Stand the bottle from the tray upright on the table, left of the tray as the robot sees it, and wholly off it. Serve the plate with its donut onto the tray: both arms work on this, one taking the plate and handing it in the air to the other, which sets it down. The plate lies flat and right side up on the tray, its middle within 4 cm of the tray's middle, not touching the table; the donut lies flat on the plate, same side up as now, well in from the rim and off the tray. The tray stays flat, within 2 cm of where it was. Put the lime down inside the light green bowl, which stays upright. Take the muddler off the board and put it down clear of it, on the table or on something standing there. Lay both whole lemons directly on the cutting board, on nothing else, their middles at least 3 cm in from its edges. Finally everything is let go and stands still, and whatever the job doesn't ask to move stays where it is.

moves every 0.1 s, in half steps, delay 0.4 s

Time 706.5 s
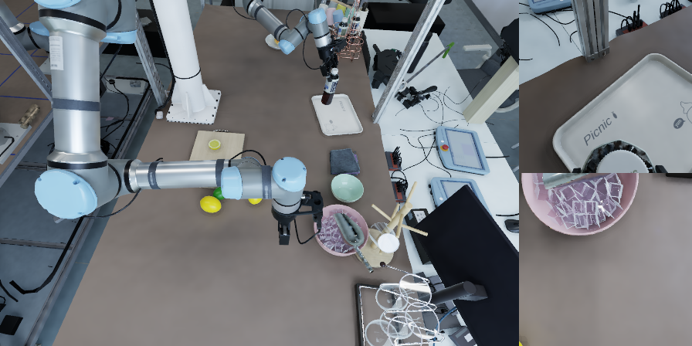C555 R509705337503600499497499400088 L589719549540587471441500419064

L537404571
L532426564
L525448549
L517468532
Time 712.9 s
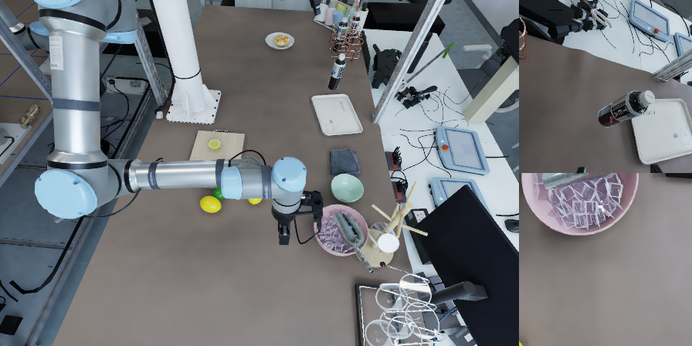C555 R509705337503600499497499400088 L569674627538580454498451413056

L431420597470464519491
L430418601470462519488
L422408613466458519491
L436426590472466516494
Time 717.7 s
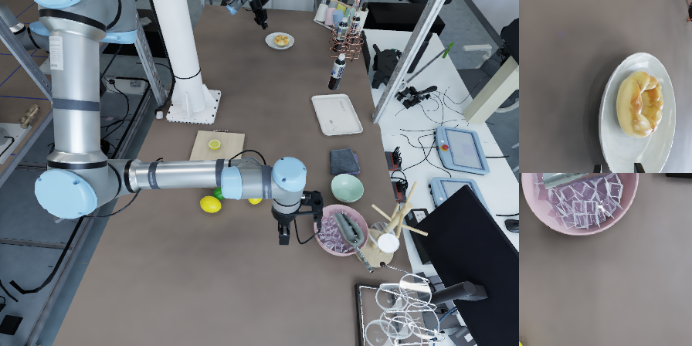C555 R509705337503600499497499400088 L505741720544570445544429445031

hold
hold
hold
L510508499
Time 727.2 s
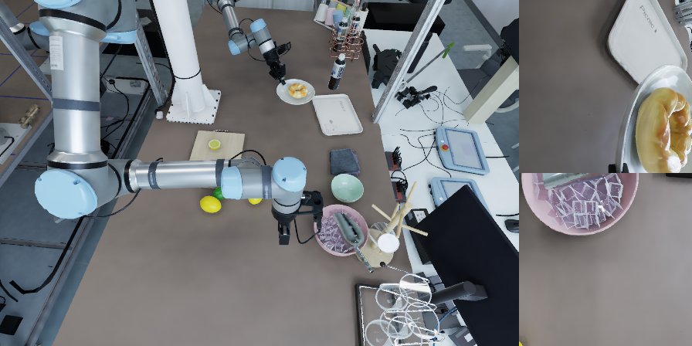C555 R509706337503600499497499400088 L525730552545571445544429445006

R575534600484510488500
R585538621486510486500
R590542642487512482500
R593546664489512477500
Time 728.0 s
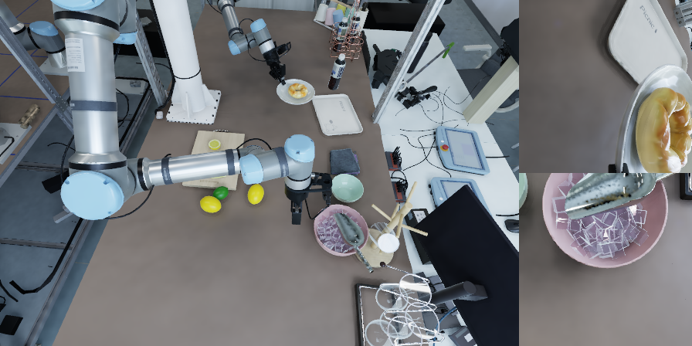C555 R523712355509599488490489401088 L525730552545571445544429445006

R554538702510514472500
R542536716516516471500
R530534732522516470500
R521534764532520467500
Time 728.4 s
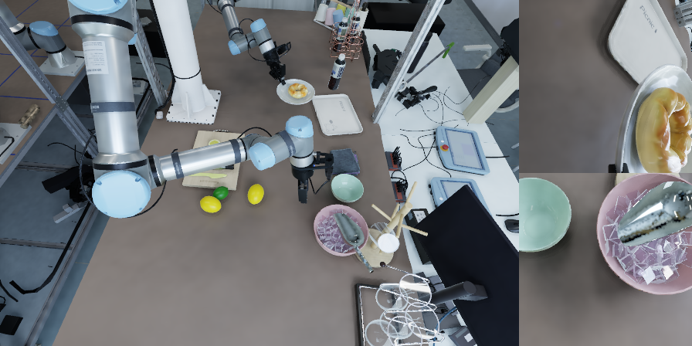C555 R535719379520597485482488402088 L525730552545571445544429445006

R511526715526516474500
R500524732532518473500
R486518747539520476500
R470514773549522475500
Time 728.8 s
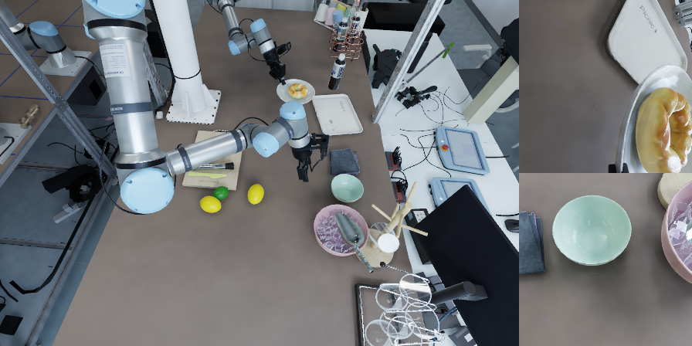C555 R541724406531594489474497403088 L525730552545571445544429445006

R472508718540518482500
R457504727546520483500
R445498730551522486500
R429492747557524488500
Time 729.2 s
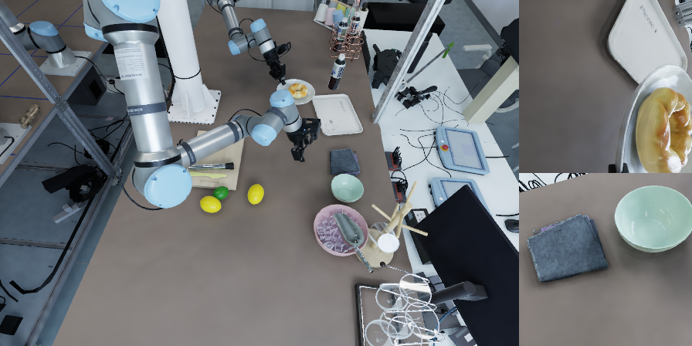C555 R541727434542591498468513406088 L525730552545571445544429445006

R442492695547518491500
R432486694550520495500
R425480689552520498500
R415476692555522500500
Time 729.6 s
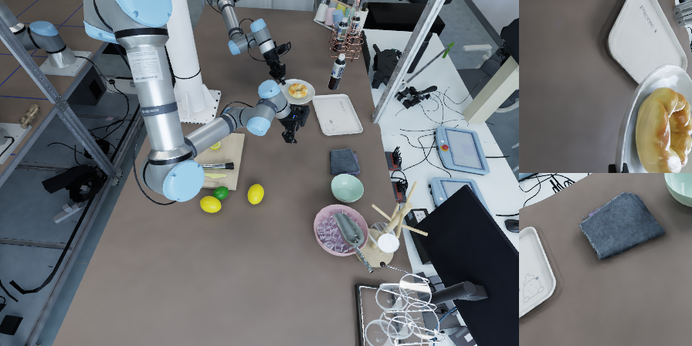C555 R537728462549586511461533414088 L525730552545571445544429445006

R409472689557522502500
R411468675553522504500
R416468654550520507500
R426470628544516508500
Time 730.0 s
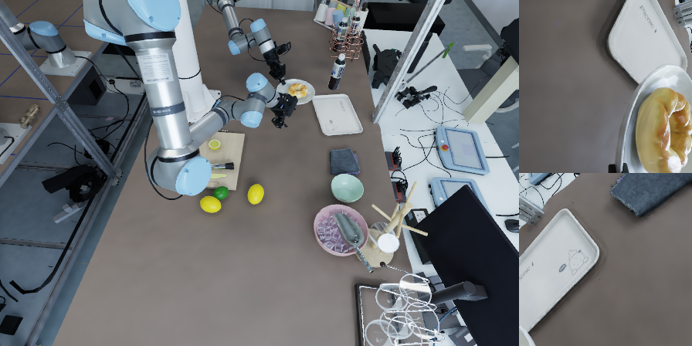C555 R528727487553581525456551426088 L525730552545571445544429445006

R438474602535512507500
R454480571525510504500
R471486547517506504500
R484490527508504501500
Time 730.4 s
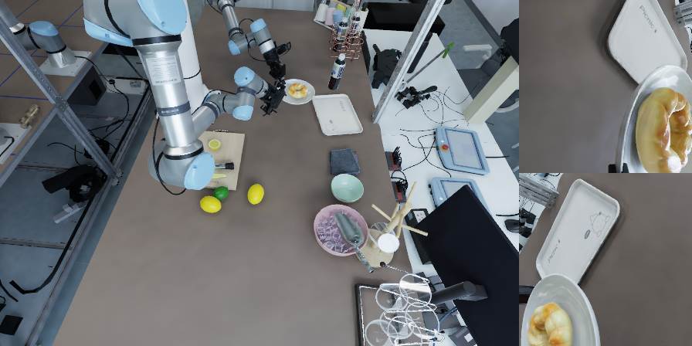C555 R518724508555575537449565444088 L525730552545571445544429445006

R492494515
R495496507
R497498505
hold
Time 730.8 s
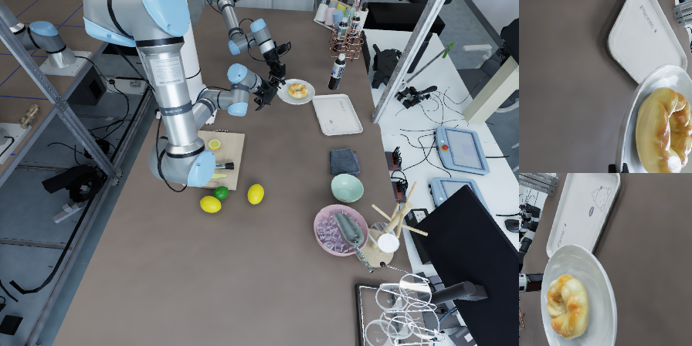C555 R512721518555572543445570454088 L525730552545571445544429445006

hold
hold
hold
hold
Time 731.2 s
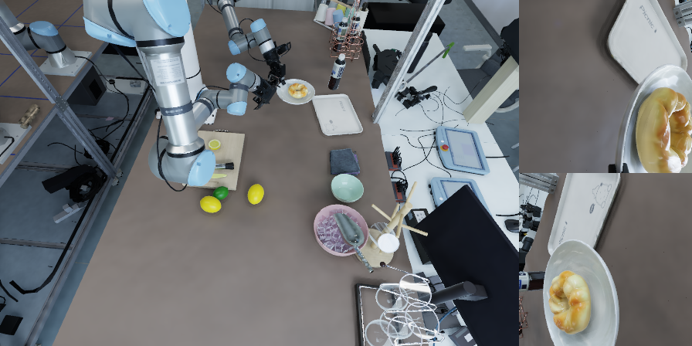C555 R511721519555571544445570455088 L525730552545571445544429445006

R512506498500500500460
R520512499500500500460
R528518500500500500460
R534522497
R534522497500500500460
R534520497500500500473
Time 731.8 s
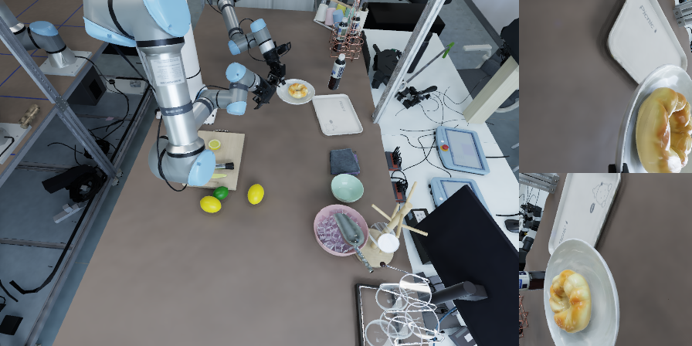C555 R511721519555571544445571455088 L525730552545571445544429445006

R532518497500500500487
R530518498500500500489
R524516500500500500494
R521516503
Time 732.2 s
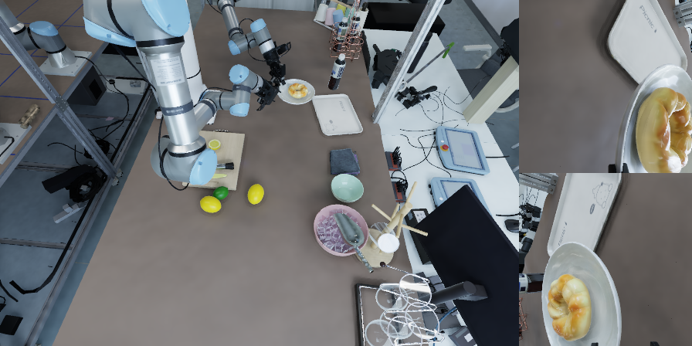C555 R514723519555571544445571455048 L525730552545571445544429445006

R517516504
R515516504
R513514504
R513512504
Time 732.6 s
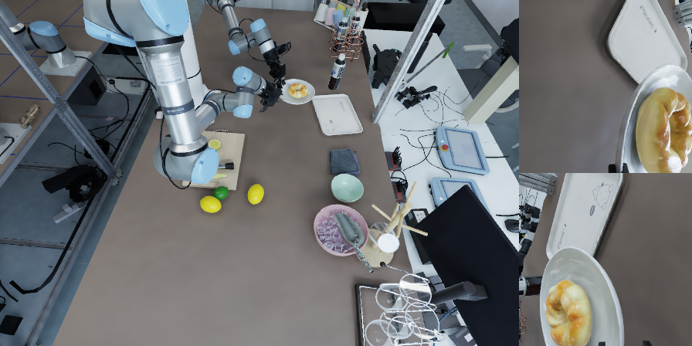C555 R518725520555571544445571455036 L525730552545571445544429445006

R511512504
R510510502
R510510502
R508508503
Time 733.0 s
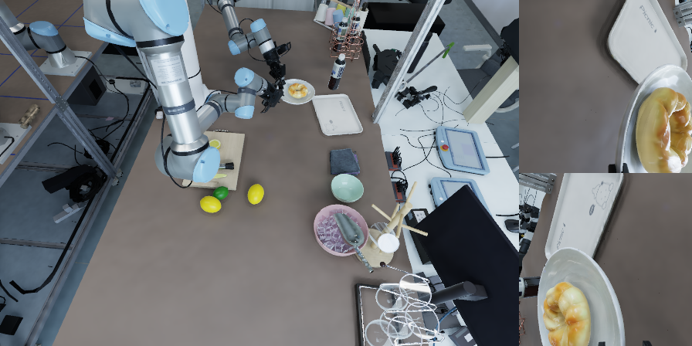C555 R519727520555571544445571456036 L525730552545571445544429445006

R508508503
R508508501
R508506501
R508506501500500500494
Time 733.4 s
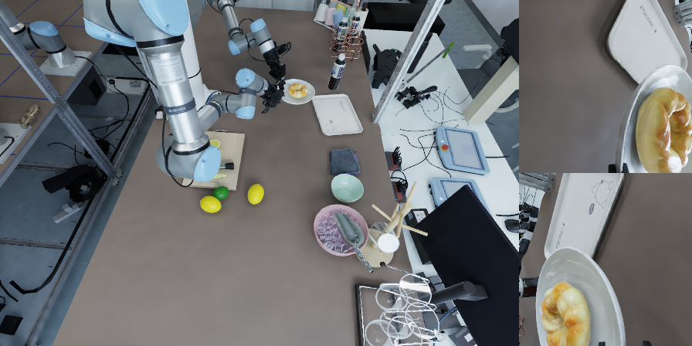C555 R520728521555571544445571456036 L525730552545571445544429445006

R508506501500500500494
R506506501500500500494
R506508501
R506508501
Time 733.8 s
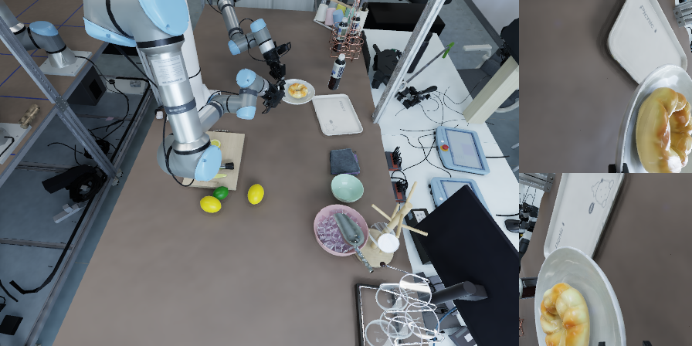C555 R521729522555571544445571456036 L525730552545571445544429445006

R508508501
R506506499500500500470
R504502497500500500470
R504502497500500500470
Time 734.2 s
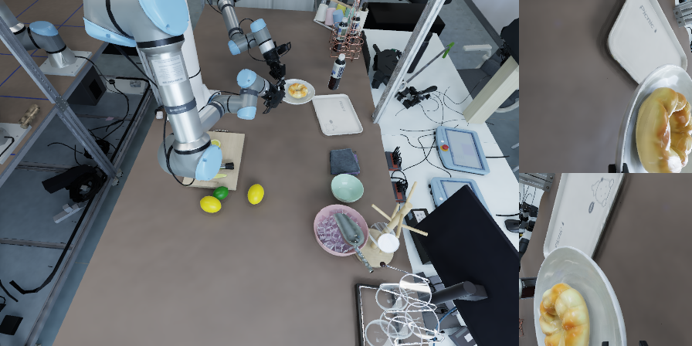C555 R521729522555571544445571456030 L525730552545571445544429445006

R504500497
R504500497500500500480
R504500497500500500494
R504500497500500500494
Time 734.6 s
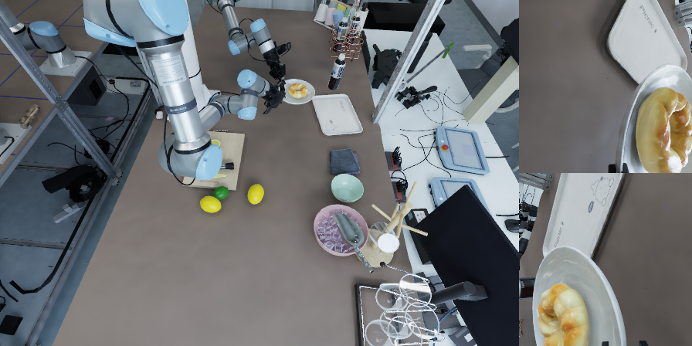C555 R522730522555571544445571456025 L525730552545571445544429445006

R504500497500500500494
R504500497
hold
hold
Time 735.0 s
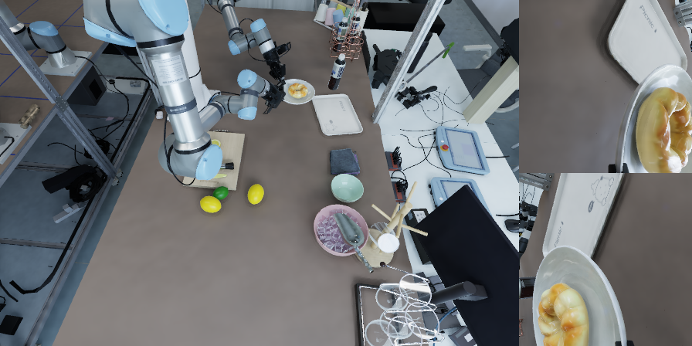C555 R522730522555571545445571456006 L525730552545571445544429445006

L500500500500500502517
L500500500500500502517
L500502500500500502517
L500500502500500500517
L502500502500500500511
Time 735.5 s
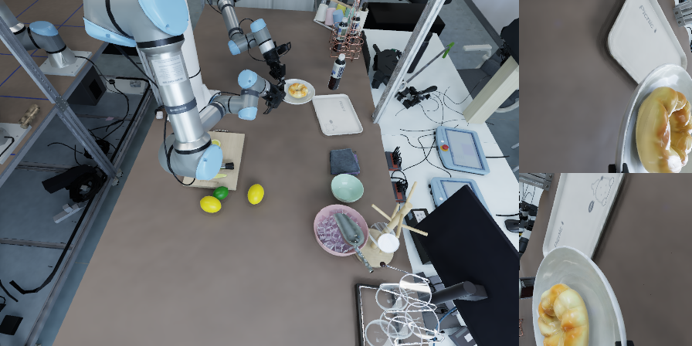C555 R522730522555571545445571456006 L525730552545571445544429445006

hold
hold
hold
hold
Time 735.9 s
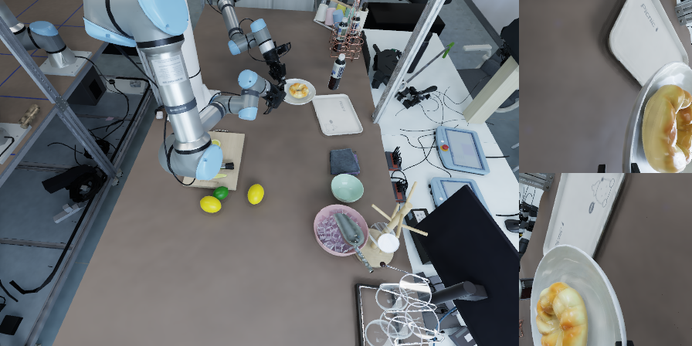C555 R522730522555571545445571456006 L525731551544571445545429445023

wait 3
L483474521500500500509
L466446543500500500509
L453420568500500500526
L446406585500500500526
L446400599500500500540
L449398607500500500536
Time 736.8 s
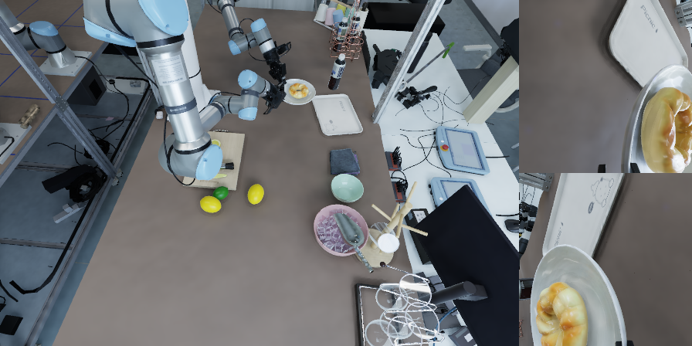C555 R522730522555571544445570456006 L525730552544571445545429445023

L452398612500500500540
L454398616500500500539
L468422588500500500530
L478446560500500500520
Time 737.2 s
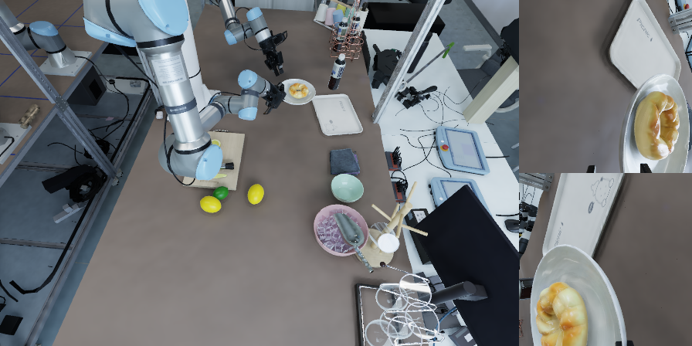C555 R522730522555571544445571456006 L519720562544571445544429445045

L487468532500500500513
L492482515
L497490507
L498496502
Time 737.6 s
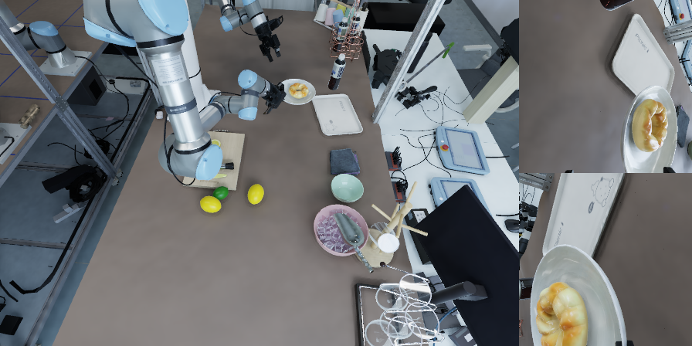C555 R522730522555571544445571456006 L514708575544571445544429445080

hold
hold
L502502498
L502502498
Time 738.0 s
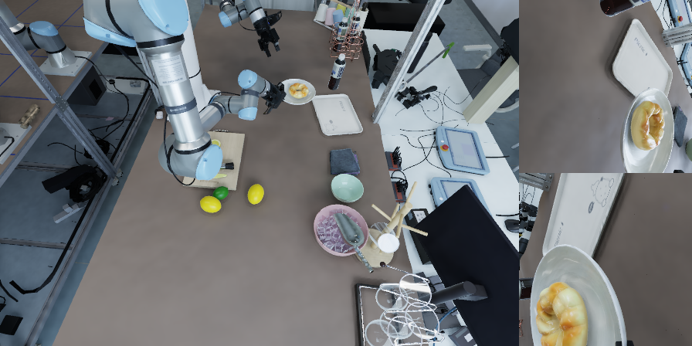C555 R522730522555571544445571456006 L513705578544571445544429445088

L502502498
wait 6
R508506499
R529518502
R561536501
R601554501498498500494
R641568495498496500494
R674574488
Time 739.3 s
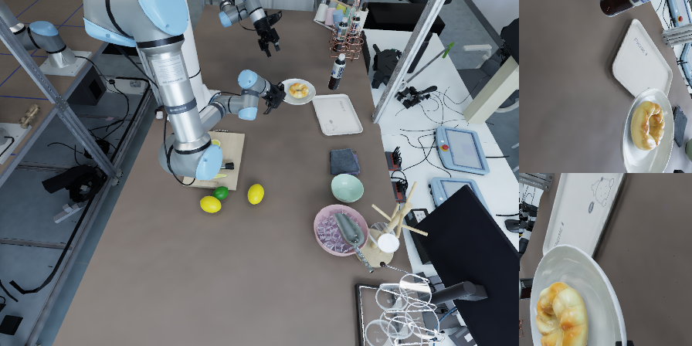C555 R522730522555571545445571456006 L513705578544571445544429445088

R699570477500494500494
R711560463500494500494
R713546450500494500494
R702530442500494500494
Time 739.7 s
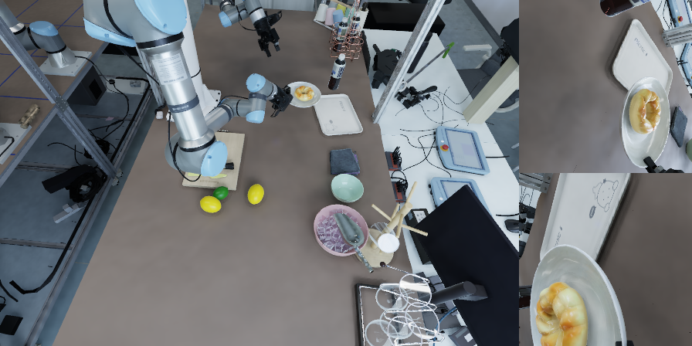C555 R533736522554571545445570455006 L513705578544571445545429445088

R681514439500494500494
R651504441
R612498453
R572496469
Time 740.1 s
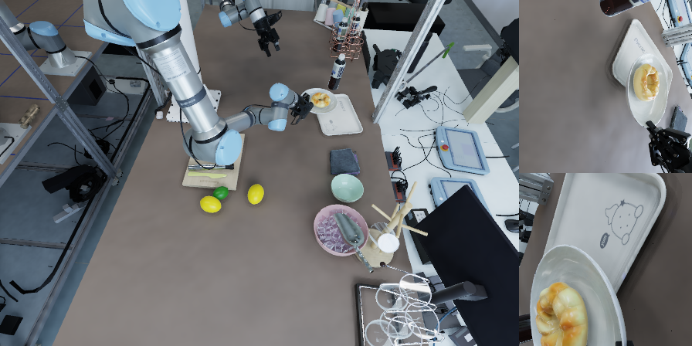C555 R557744519553571546446570454006 L513705578544571445544429445088

R542496482
R521498491
R510498497
R506498497
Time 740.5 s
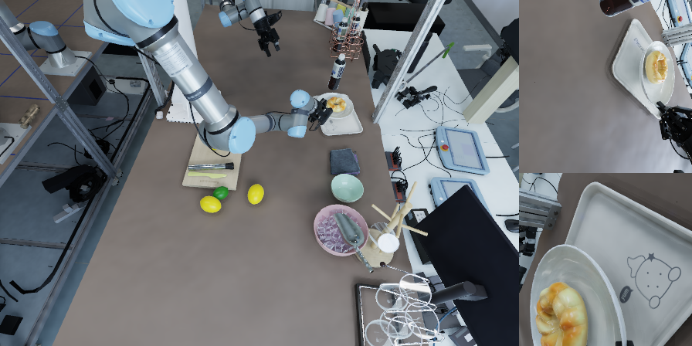C555 R576745512552571547447570453006 L513705578544571445544429445088

hold
hold
hold
hold
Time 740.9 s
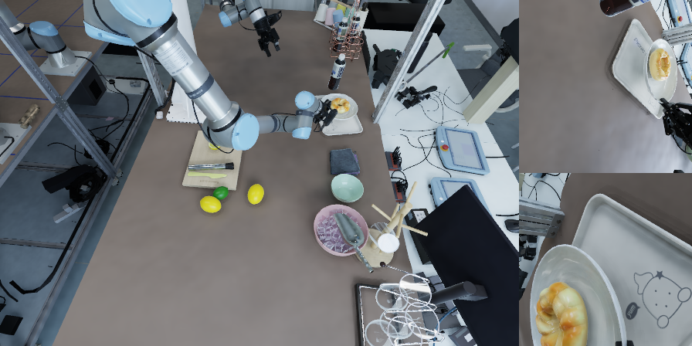C555 R580745510552571547447570452006 L513705578544571445544429445088

hold
R498514500
R498526500
R498536500
R496546503
R497550505
R497544505
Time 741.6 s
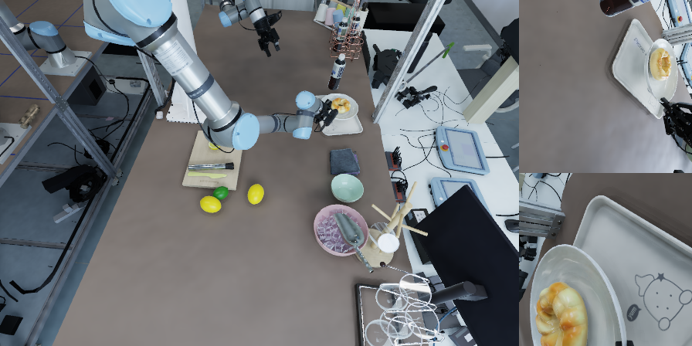C555 R580745510552571547447570452006 L513705578544571445544429445088

R497534505500498500514
R496522503500498500510
R496514503500498500510
R496508503500500500510
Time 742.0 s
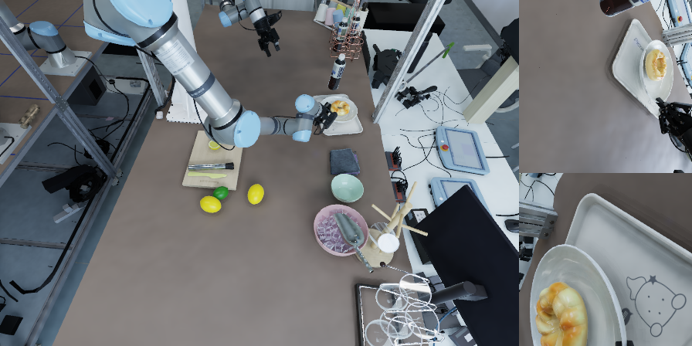C555 R581749510552571547447570452006 L513705578544571445544429445088

R496506503500500500506
R496504503
R496504503
hold
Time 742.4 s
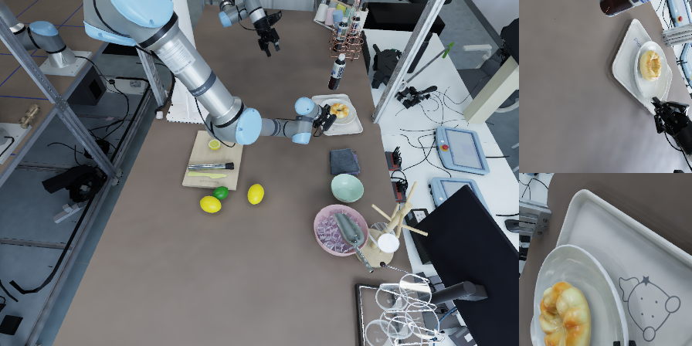C555 R581752510552571547448570452014 L513705578544571445544429445088

hold
hold
hold
hold
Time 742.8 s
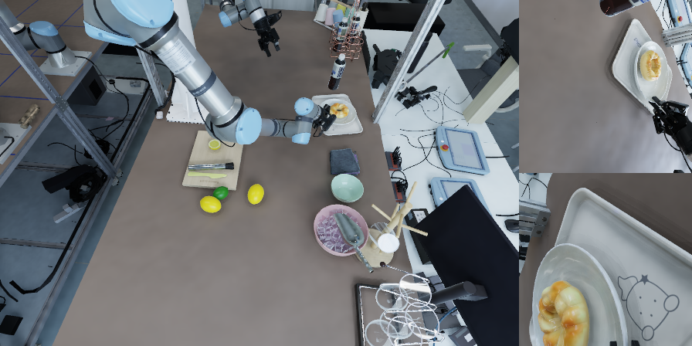C555 R580753510552571547448570452016 L513705578544571445544429445088

hold
R497484494500500500512
R490468489500500500512
R467440468500498500513
R446414447498498500513
R418402435492486499515
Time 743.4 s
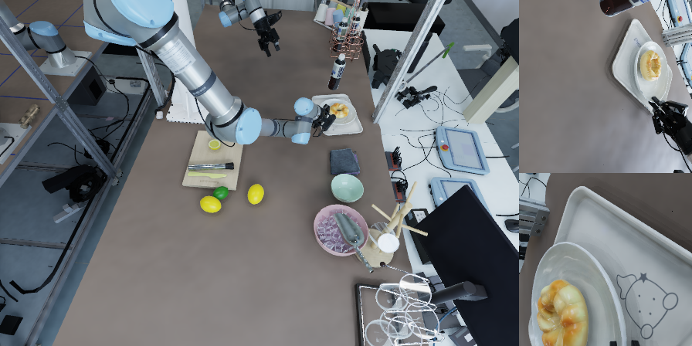C555 R580753510552571547448570452016 L513705578544571445544429445088

R395396433488474498510
R379394431482462499518
R369396432479454497518
R365396433475450498521
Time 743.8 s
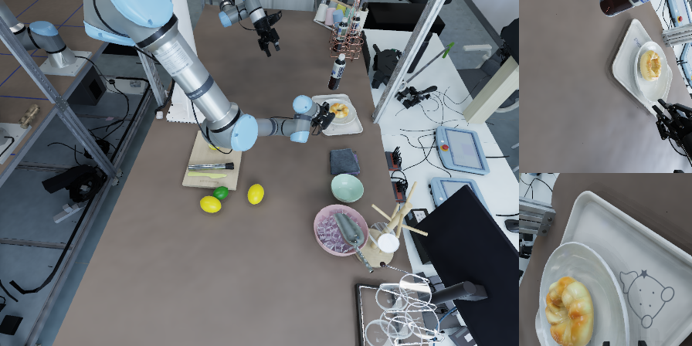C555 R577747508552571548448570452028 L513705578544571445544429445088

R363398433475448498517
R361398436475448498522
R361398436475448498518
R361398436475448498522
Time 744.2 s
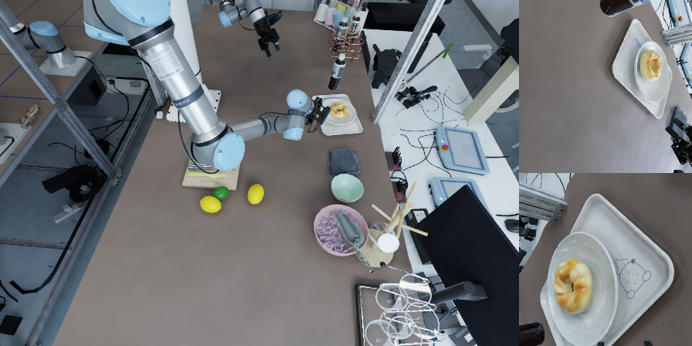C555 R563735500546574550456567441040 L513705578544571445544429445088

R361400436475446498518
R361400436473446498522
R361400436473446498517
R393422449481460497512
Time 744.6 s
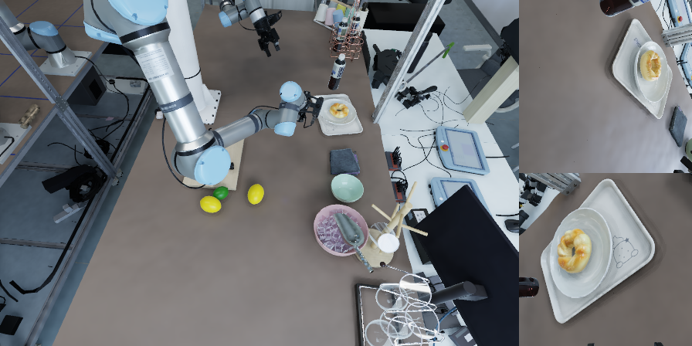C555 R546723493535579550471560426058 L513705578544571445544429445088

R426446464488474498508
R458468478494486499500
R480484489496492499500
R491492493
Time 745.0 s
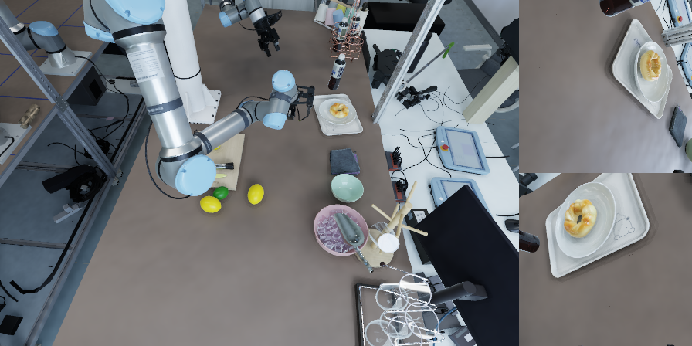C555 R530711485525584548489552415076 L513705578544571445544429445088

R497496494
R499498496
hold
hold
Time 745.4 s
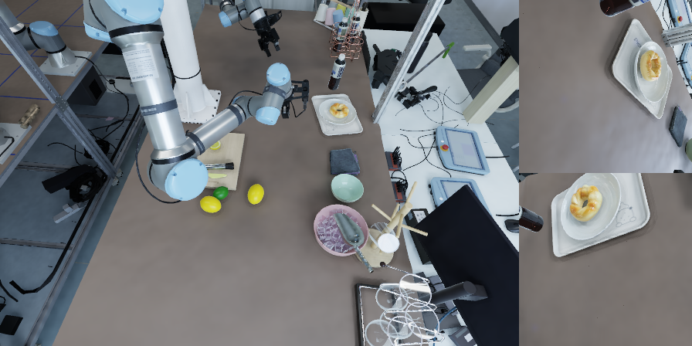C555 R523706482522586547497549413082 L513705578544571445544429445088

hold
hold
R497506496
R487518484496496499500
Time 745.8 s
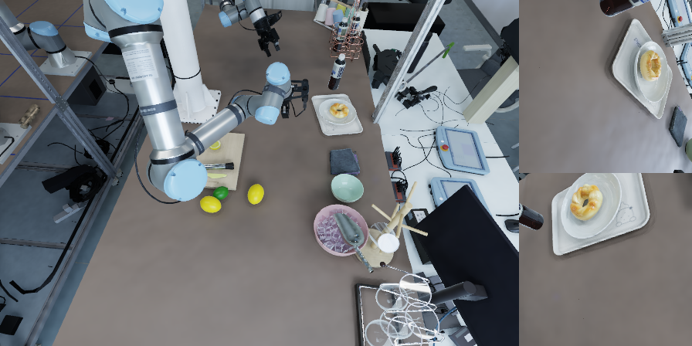C555 R523706482521586547498548412082 L513705578544571445544429445088

R470538464492488497500
R449562439485480494500
R425584414479470493500
R402600387472460490500
R381614362466450491500
R361618341462442489500
R344618321458434490500
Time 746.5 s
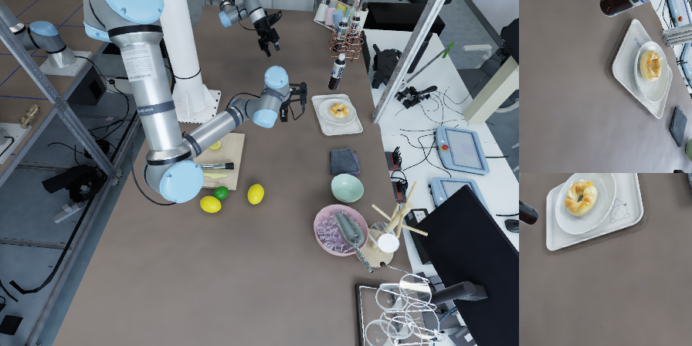C555 R520710478521587545502545411082 L513705578544571445544429445088

R376588359469448493500
R366582348467444495500
R357574339465438497500
R340570317461430498500
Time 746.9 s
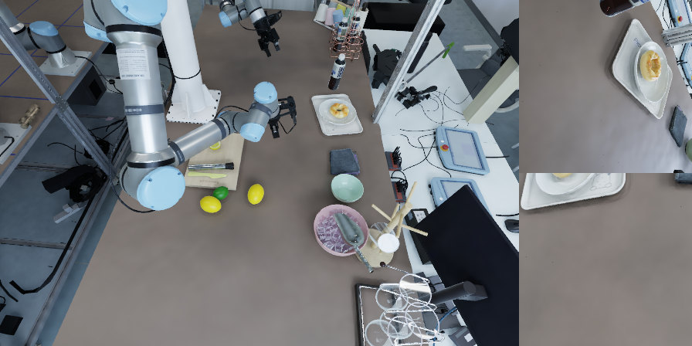C555 R507723462517592536521533408082 L513705578544571445544429445088

R371552353469442498500
R364544344468438501500
R361532339468434503500
R353524328466428505500
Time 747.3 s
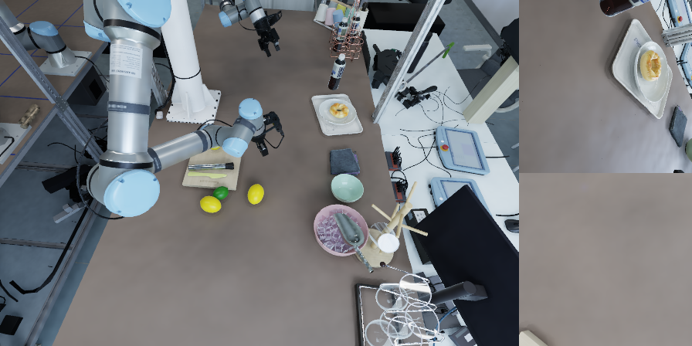C555 R490734443512596526544518412082 L513705578544571445544429445088

R350512322465426507500
R360502329467428509500
R374492343469432511500
R391486364475442510500
